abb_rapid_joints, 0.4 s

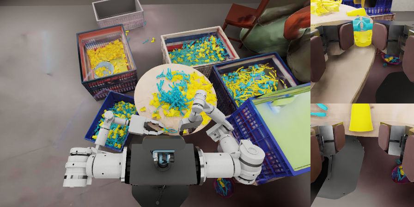R joints 146 -88 43 100 -126 129 58, 310 -209 34, -1 0 -100, 18 -98 0, 59. L joints -92 -89 103 -90 -81 86 86, 339 -24 19, -14 -97 -17, -99 14 0, 28. Camera -102 27 1354, 46 1 -89, 0 -100 -1
T_ROB_R: MoveAbsJ [145.6,-88.1,42.7,99.5,-126.5,129.0,58.4], vmax, fine, tool0;
T_ROB_R: g_MoveTo 59.0;
T_ROB_L: MoveAbsJ [-91.8,-89.5,102.6,-90.1,-80.6,86.3,85.9], vmax, fine, tool0;
T_ROB_L: g_MoveTo 27.7;

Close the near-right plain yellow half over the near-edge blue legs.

T_ROB_R: MoveAbsJ [145.8,-88.1,42.7,99.1,-126.6,128.8,58.1], vmax, fine, tool0;
T_ROB_R: g_MoveTo 58.6;
